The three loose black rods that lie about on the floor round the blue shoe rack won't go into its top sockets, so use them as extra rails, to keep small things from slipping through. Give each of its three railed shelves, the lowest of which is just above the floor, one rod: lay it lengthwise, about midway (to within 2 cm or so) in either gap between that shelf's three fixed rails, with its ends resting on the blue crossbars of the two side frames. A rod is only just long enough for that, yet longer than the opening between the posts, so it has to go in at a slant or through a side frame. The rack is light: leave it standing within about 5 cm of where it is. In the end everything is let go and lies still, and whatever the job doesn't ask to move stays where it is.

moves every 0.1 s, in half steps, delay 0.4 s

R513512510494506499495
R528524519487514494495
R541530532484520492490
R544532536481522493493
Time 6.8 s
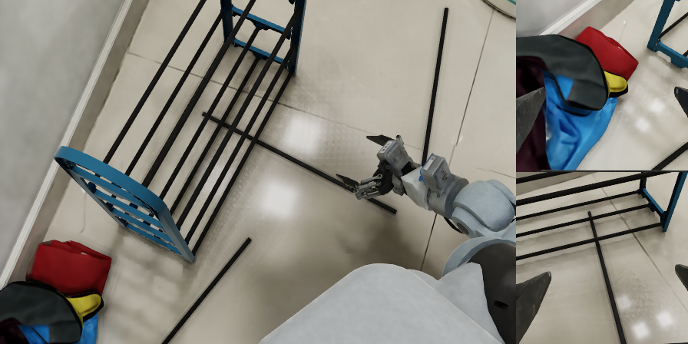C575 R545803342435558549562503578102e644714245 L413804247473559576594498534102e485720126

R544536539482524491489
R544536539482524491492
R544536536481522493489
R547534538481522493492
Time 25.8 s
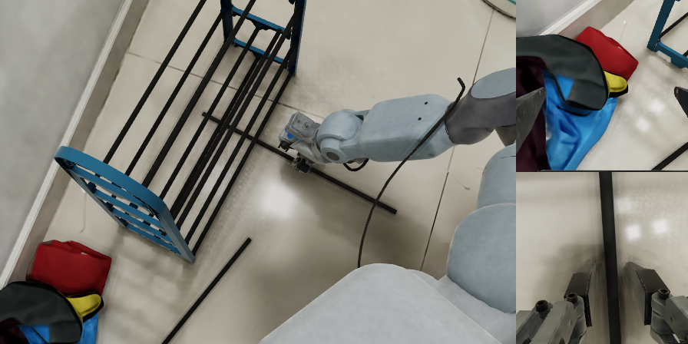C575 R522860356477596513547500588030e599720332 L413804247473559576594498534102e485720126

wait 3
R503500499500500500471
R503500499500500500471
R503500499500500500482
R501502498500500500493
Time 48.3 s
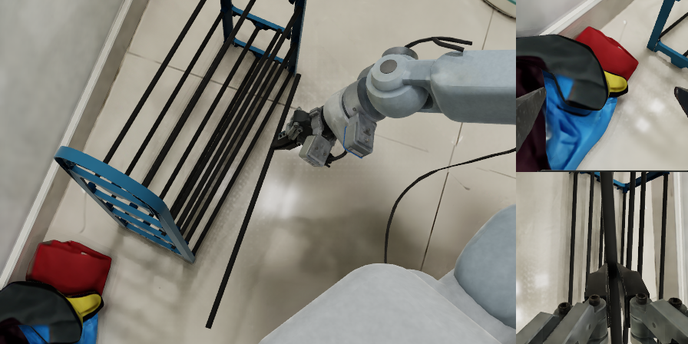C575 R507785342437577493424440526009e629681325 L413804247473559576594498534102e485720126

R516468535503498507492
R503486518
R497496501
R497496501
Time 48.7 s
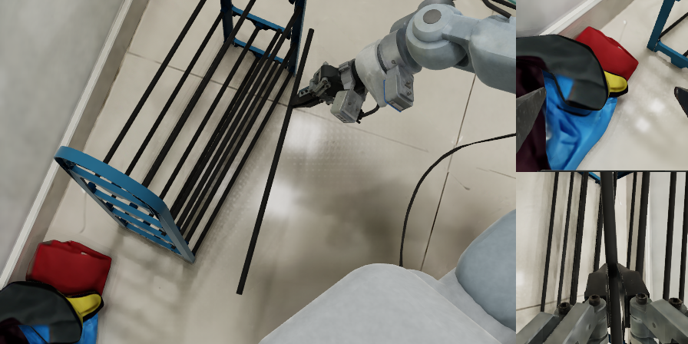C575 R515771356429569491430431519009e635677319 L413804247473559576594498534102e485720126

R497496501
R497496501
R497496501
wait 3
R479500511
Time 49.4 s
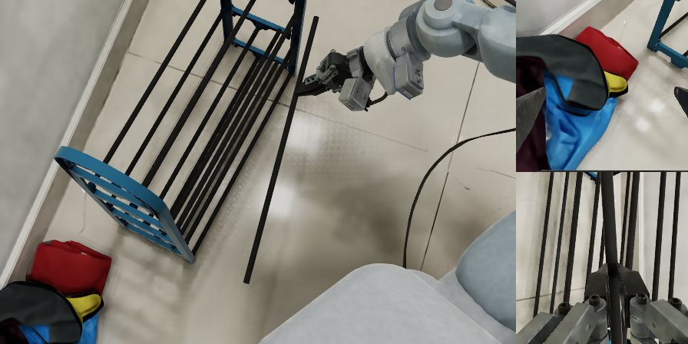C575 R517768360427568491431429518009e635676318 L413804247473559576594498534102e485720126

R459502524
R447502533
R446504538
R449506541
R453506546
R473504556
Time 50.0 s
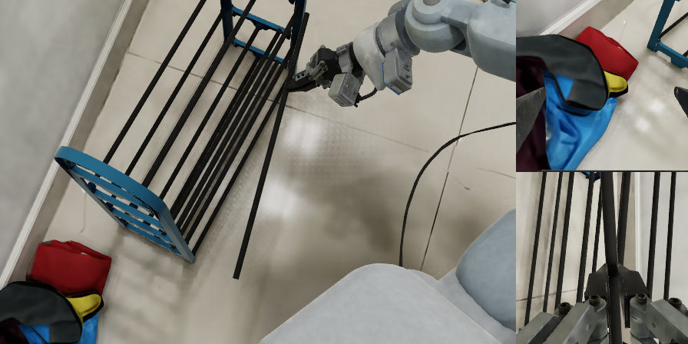C575 R511768362427568491432429518008e632678322 L413804247473559576594498534102e485720126

R489504564501504498492
R500506568501508498492
R500504561500508500492
R493506550500518500492e492516505
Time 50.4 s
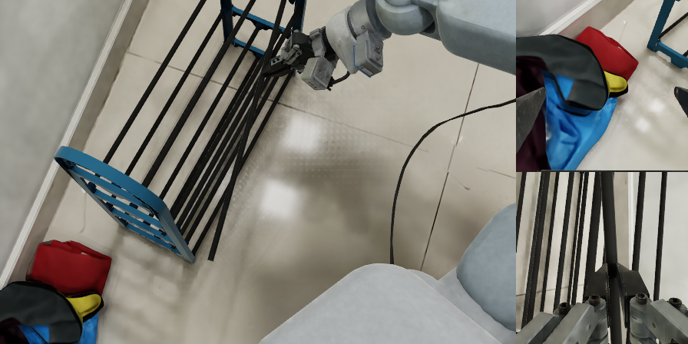C575 R501769370427568491432429518008e624682330 L413804247473559576594498534102e485720126

R483506539501526498492e498514499
R475510499500520500492
R473508474499512502492
R482508472
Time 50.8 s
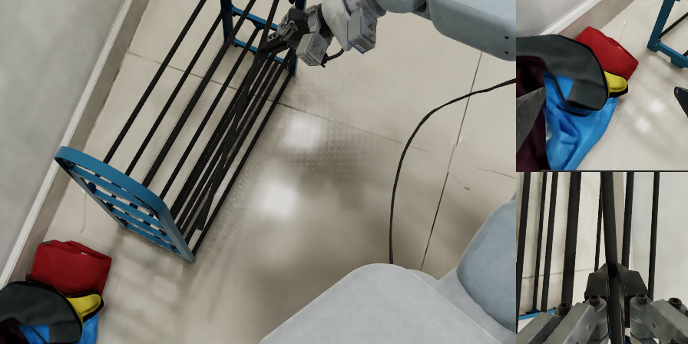C575 R500769383427568496433429522008e619683333 L413804247473559576594498534102e485720126

R491510480498502499492
R493512484
R492512479
R493514481498502499492
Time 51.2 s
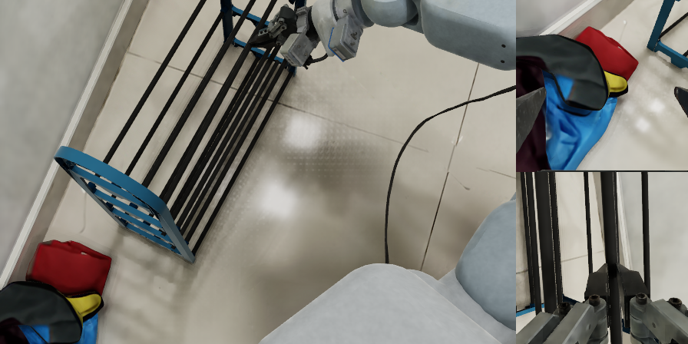C575 R495770385427568507437429530009e620685333 L413804247473559576594498534102e485720126

R497512486
R498514487
R498518492
R500522493
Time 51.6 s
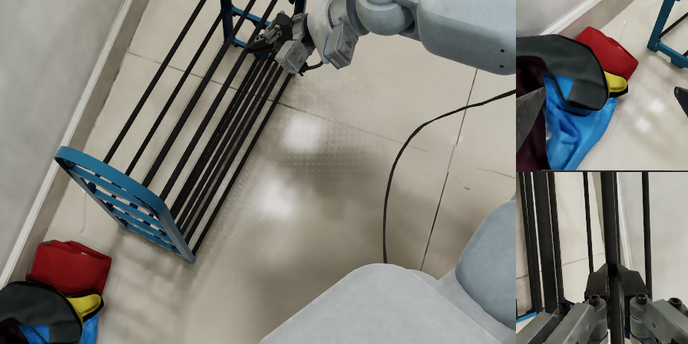C575 R494771383427568508437429532009e620685333 L413804247473559576594498534102e485720126

R501516494
R504510498
R501506498
R502506497
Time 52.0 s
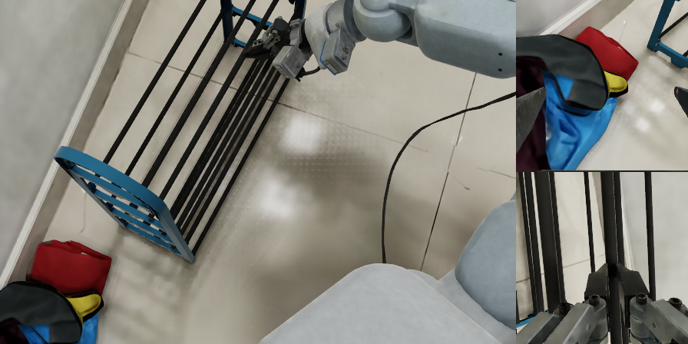C575 R493773381427568508438429532009e619686333 L413804247473559576594498534102e485720126

R502506497
R502506497
R501506498
R501504498
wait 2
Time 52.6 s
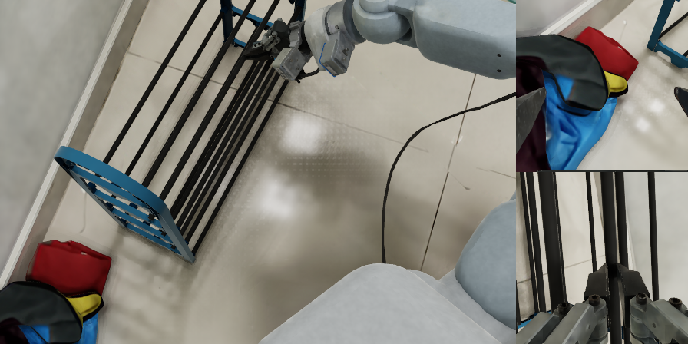C575 R493774381427568508437429532009e619686333 L413804247473559576594498534102e485720126

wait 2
R500500500500500500518
R500502500500500500518
R514488497500500500515
R526472492500500500505
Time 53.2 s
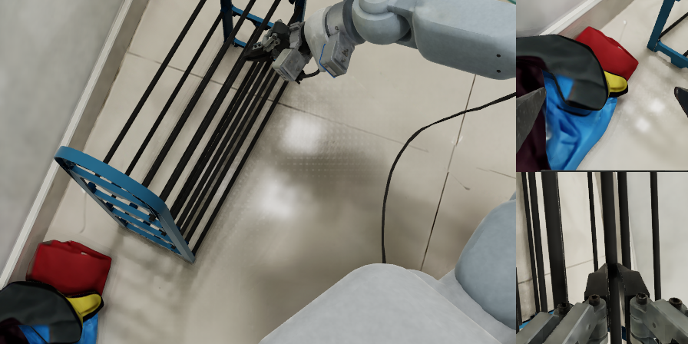C575 R493774380427568508437429532009e619686333 L413804247473559576594498534102e485720126

R538454488
R539444486
R543440487
R544440485
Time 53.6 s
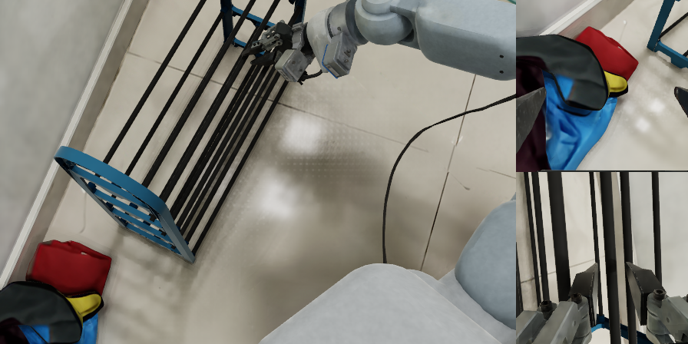C575 R495774380428569508437430532026e621685332 L413804247473559576594498534102e485720126

R544440485502500501506
R544440485502500501506
R522462490
R501484498
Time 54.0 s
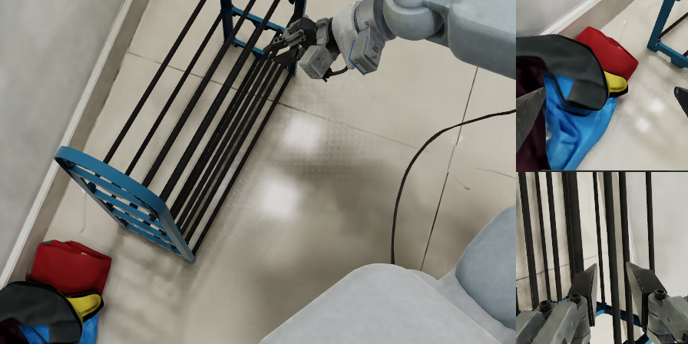C575 R505764377428569508437430533026e629680325 L413804247473559576594498534102e485720126

R495494497
R496494500
R497494501
R497494501
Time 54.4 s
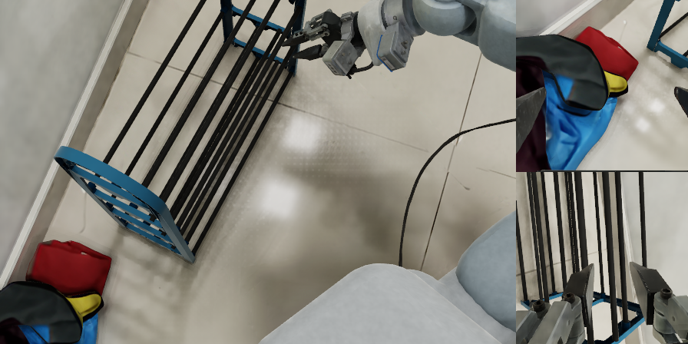C575 R512756375428569508437430532032e636676318 L413804247473559576594498534102e485720126

R497496501
hold
hold
hold
hold
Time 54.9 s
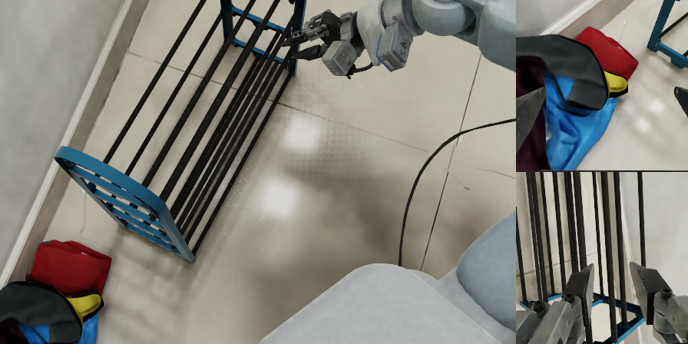C575 R512756375428569508437430532032e636676318 L413804247473559576594498534102e485720126

hold
hold
hold
hold
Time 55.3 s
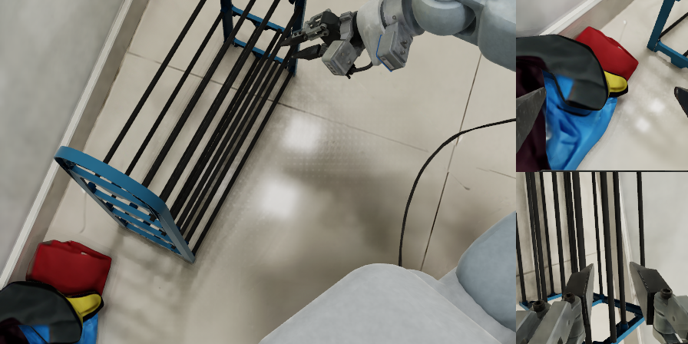C575 R512756375428568508437429532032e636676318 L413804247473559576594498534102e485720126

hold
hold
hold
hold
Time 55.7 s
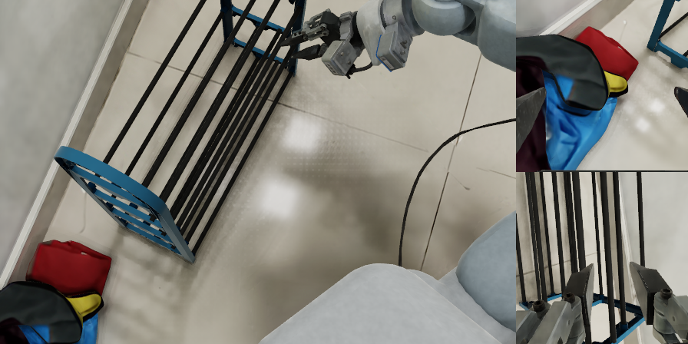C575 R512756375428568508437429532032e636676318 L413804247473559576594498534102e485720126

hold
hold
hold
hold
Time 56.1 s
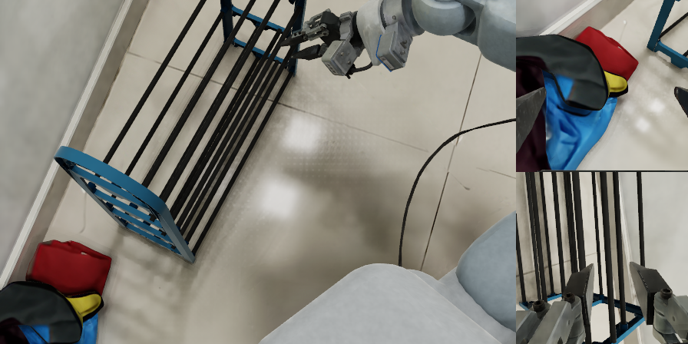C575 R512756375428568508437429532032e636676318 L413804247473559576594498534102e485720126

done
